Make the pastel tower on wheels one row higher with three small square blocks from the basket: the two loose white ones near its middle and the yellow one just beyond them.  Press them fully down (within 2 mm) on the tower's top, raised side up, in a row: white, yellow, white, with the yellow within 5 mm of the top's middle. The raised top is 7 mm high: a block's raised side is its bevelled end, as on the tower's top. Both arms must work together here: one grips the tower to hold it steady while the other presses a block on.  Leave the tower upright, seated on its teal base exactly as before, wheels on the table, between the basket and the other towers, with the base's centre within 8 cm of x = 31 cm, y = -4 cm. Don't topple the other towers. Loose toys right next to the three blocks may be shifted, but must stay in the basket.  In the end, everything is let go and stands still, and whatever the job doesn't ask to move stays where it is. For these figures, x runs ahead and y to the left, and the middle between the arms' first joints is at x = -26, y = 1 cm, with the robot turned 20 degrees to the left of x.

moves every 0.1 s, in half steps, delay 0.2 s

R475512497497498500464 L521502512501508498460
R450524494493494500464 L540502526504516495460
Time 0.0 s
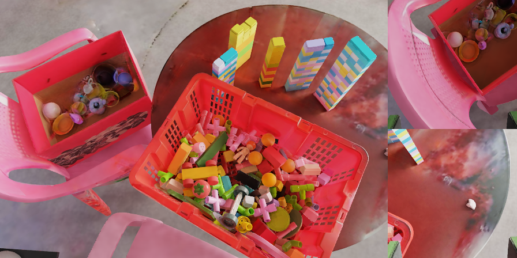C568 R619627311503588547600499495091e596582162 L355628326502588547600503491091e361582177

R425536491490492500467 L566504542505526494462
R408542488487492501478 L582506554506532492472
R406542487486492502488 L587508557505534489482
R406544484486492502500 L587508560505536489492
R406544484484492501500 L588506563505536489500
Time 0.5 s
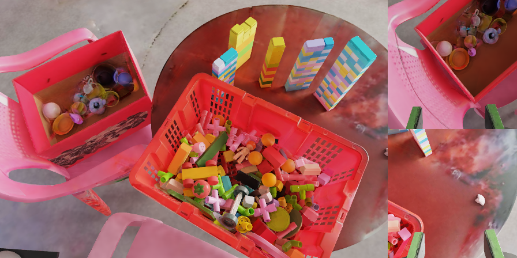C568 R610632310503590543600497499055e597582162 L363628331508587549598502481055e357579180

R406546484484492501500 L588502566505538489500
R432532488486494502500 L564498551503528492500
R431534490486494502500 L563498553503528492500
R427538489483494503500 L568496556503528492500
R413546487482492502500 L581496563504534491500
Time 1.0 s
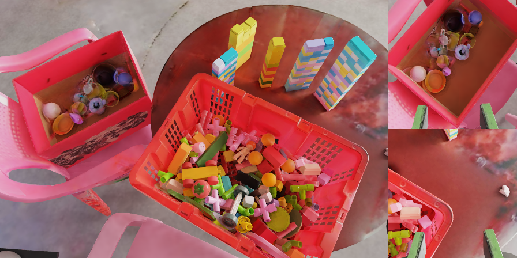C568 R595640308501593538600497506054e600582163 L378630339522584549592498461050e347572190

R433536491484494501500 L563496550503526492500
R430538491484494501500 L565498554503526492500
R426542494484494501500 L570498557505528494500
R414548493483494500500 L581498563506532492500
R431536497487496501500 L563498553505524494500
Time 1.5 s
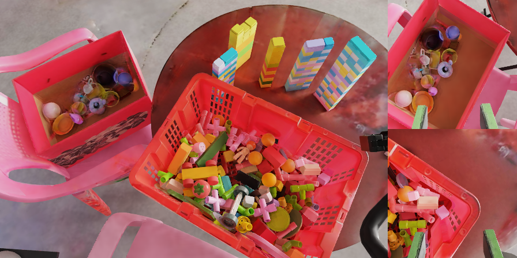C568 R583646306499595531599497511054e603578167 L389631347534582547584496446050e342566202

R430538499486496502500 L565500557505526494500
R424542500486494502500 L568500559505528494500
R412548499484492501500 L579498564506532492500
R430536501487494501500 L563498553505524494500
R428540500484496501500 L565498557506526495500
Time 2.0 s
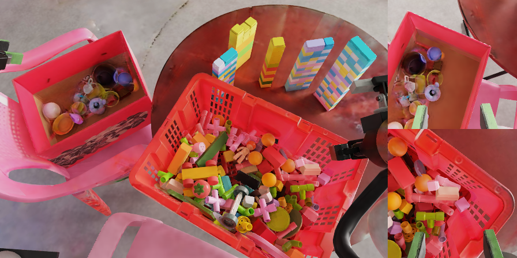C568 R572654303499597524599497516054e604573173 L401632354545578542573494432050e338562216

R426546501483496500500 L570498560506528495500
R415554498482494502500 L579498564507532493500
R430544501484496501500 L562498554506524495500
R431550500484494501500 L566500555506524495500
R431554500483494500500 L571500556506526495500
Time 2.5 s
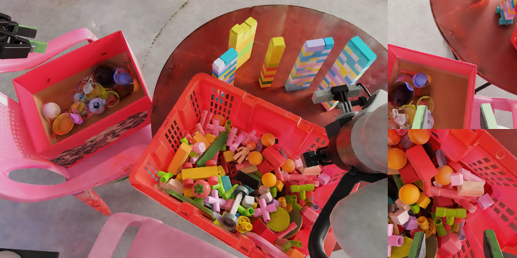C568 R561662302499598517598497521054e603566182 L414632362556575536560494420050e339559231

R424564497483494500500 L583500560507530493500
R435552498484496501500 L568500549505524496500
R438560497483496500500 L572504547505522496500
R442566498483496500500 L579506544506522495500
R442578495480494500500 L589510544507526493500
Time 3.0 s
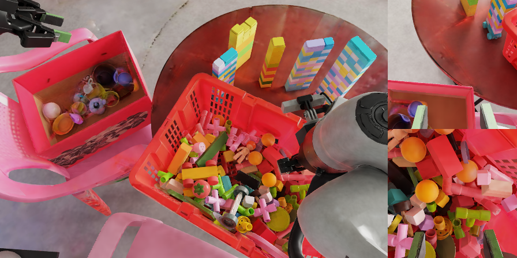C568 R552672300500600510597498526054e600560195 L426634369564571530547495412050e345557244

R448566497483496500500 L574508538505520496500
R458544500487500501500 L576512535507516497500
R469522502492502501500 L584514531508514496500
R477508505 L593520528507514493500
R482500504 L574518524506512495500
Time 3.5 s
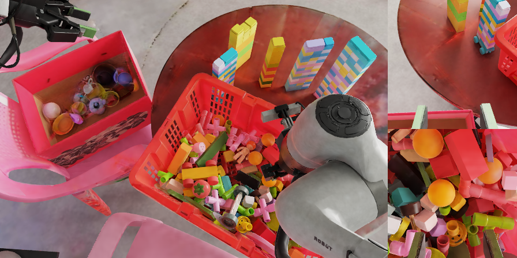C568 R546683299501600502595499530054e596556208 L439636374570567525537497407050e358557253

R485500504 L576524518507506497500
R486500502 L579526513506502495500
R486500502 L590528505507500493500
R486500502 L573524505506500495500
R486500502 L572530500508494496500
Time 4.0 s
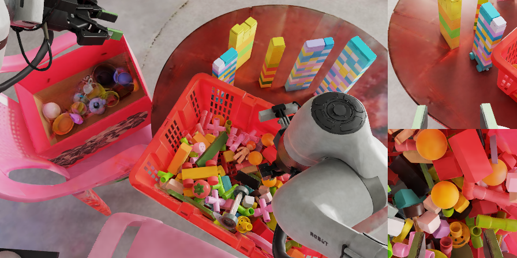C568 R545683299501600501595499530054e595556210 L453641376574563524532499405050e372558256

R487500501 L572532495508490496500
R487500501 L578536487507486493500
R489502502 L563530488506488495500
R490502500 L560536482505484496500
R490502500 L559540476506480495500
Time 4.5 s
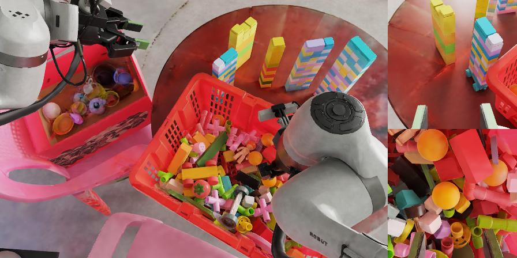C568 R545683299501600501596499529054e595556210 L467647373575559529536500407050e382560257

R490502500 L565544468506478495500
R490502500 L553538471505482496500
R492502501 L552542469504482498500
R493502500 L553540471505478496500
R494502501 L560538472506476495500
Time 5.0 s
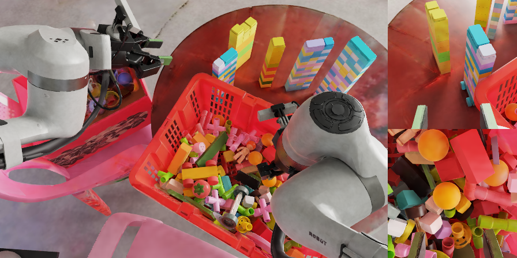C568 R545683299501600501596499529054e595556210 L478655367574556539546500411050e390562255

L554532477505480496500
L551530480504482498500
L543526489504482498500
L537520492504484498500
L533516495504486501500
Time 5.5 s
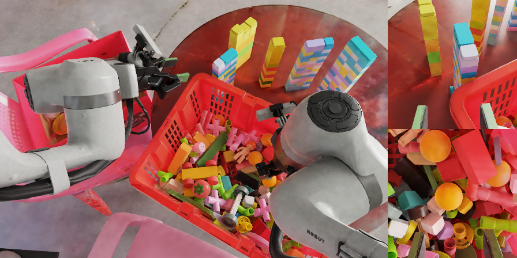C568 R544683299500600500596499529054e595556211 L487663360570552548557499418050e398565253

L527512497504488501500
L523508499504488501500
L519506501504490501500
L517506500504492501500
L517506500503492500500
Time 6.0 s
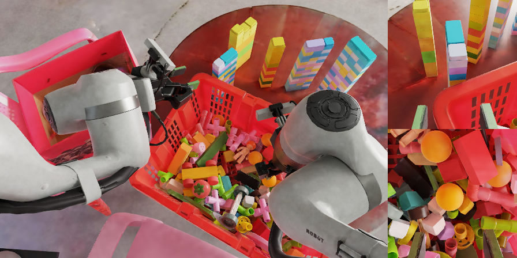C568 R544683299500600500596500529054e595556212 L492667357568551553562499422050e404567251

L517504500503492500500e537518472
L514502501502494501500e534518470
L513498502
L512498504
L508496506
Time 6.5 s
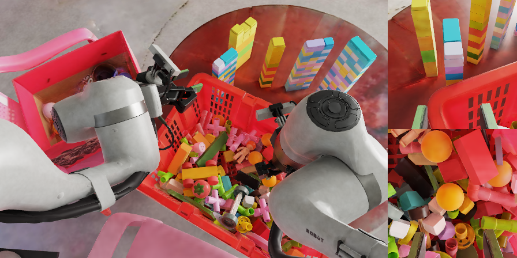C568 R544683299500600500596500528054e595556212 L494668356566550556564500424050e407569248

L504494508
L505494506
L506494505
L508494503
L508494503
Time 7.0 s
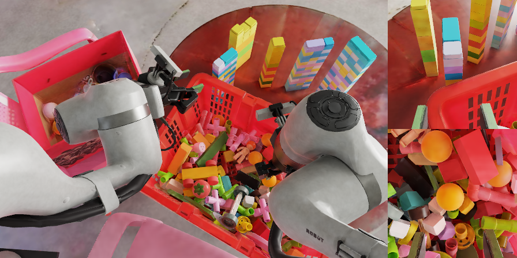C568 R544683299500600500596500528054e595556212 L494669356565551556565501424050e409570247

L508494503
L508496503
L503498502
hold
hold
hold
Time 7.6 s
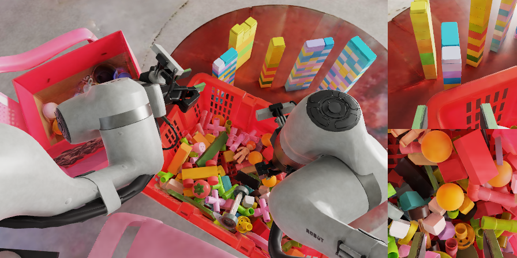C568 R544683299500600500596500528054e595556212 L495668356566550556565500424050e410571247

hold
R497522500 L518508516500498500492
R496546502 L537516531500496500492
R492574504 L553526546502496501494
R493588510 L556536552
R496582509 L547538548
R500574510 L539538545e559560513
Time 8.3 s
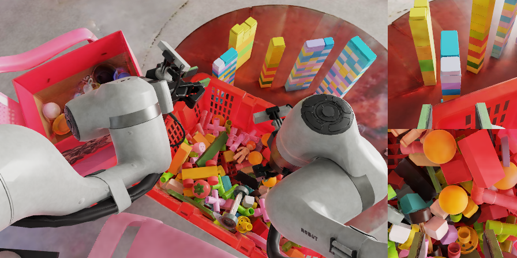C568 R542688299500600499596500529054e593556216 L500668359565549558566499425042e414574247

R500562510 L535532540e551554512
R503552510 L532526535
R501542508 L525520530
R504534508 L519518528
R504528508 L516514526
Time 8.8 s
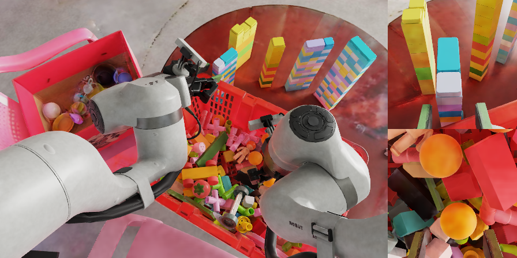C568 R541700299500600498596501528054e589556228 L507674365564550558567500426042e423583248

R505526506 L514514522
R505524506 L514514522
R504524505 L513514519e516524512
R504524505 L513514519e515524511
R504518505 L510512517
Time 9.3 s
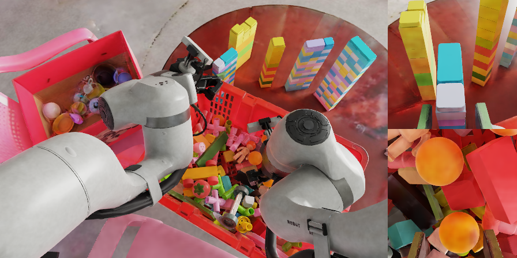C568 R541704300500600498596501528054e588556233 L510676368564549559567501426042e426587250

R504514505 L505510513
R504508505 L502506511
R505506506 L500502510
R505504506 L499500509
R505504506 L499500509
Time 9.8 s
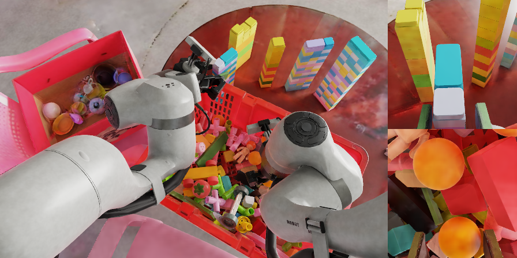C568 R541706300500600498596501528054e588557236 L511677369564550559567501426042e428590250

R504504505 L499502509
R504504505 L497502508
R504504505 L497502508
R504504505 L497502508
R504504505 L497502508
R505504504 L497502508
R504504501 L497502508
R506504499 L499502504
R504502498
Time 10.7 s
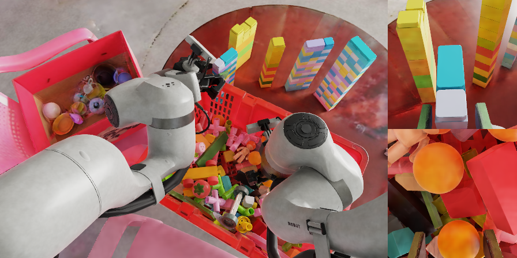C568 R541706300500600500596500528054e588557236 L511677370564550559567501426042e428590250

L506502499
L507502497
L507502497
L507502497
L507502497
L505502496
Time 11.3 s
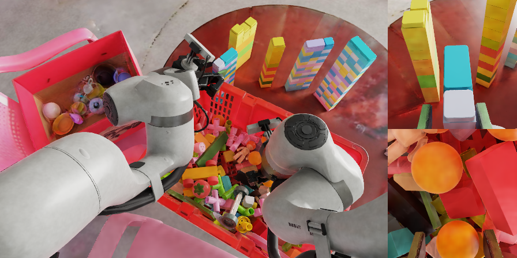C568 R542707300500600500596500528054e588557236 L510677371563550559568501426042e428590250

L504500498
hold
hold
hold
R502498501500500500460 L501500498500500500460
R500498500500500500460 L500500497500500500460
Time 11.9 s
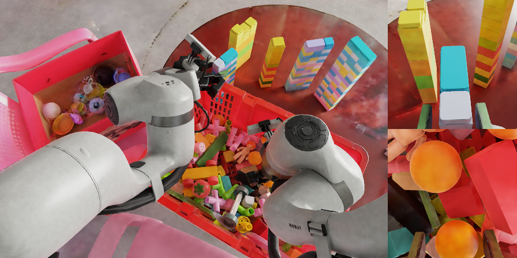C568 R542707300500600500596500528054e588557236 L511677370564550558567501426042e428590251

R500498500500500500460 L498500499500500500460
R500498500500500500461 L498500499500500500471
R500498500500500500464 L498500499500500500476
R500498500500500500464 L498500499500500500476
R500498500500500500464 L498500499500500500476
